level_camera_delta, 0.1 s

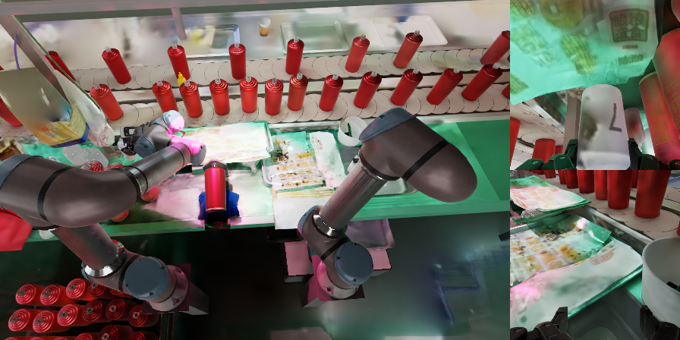R 437 1002 684, -69 62 38, 50 2 86, 78. L -534 911 672, -81 58 10, -15 -4 -99, 55. Camera 1072, -1 86 52, 100 1 0

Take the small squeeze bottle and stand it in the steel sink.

R500500500500500500501 L612495534496538489460
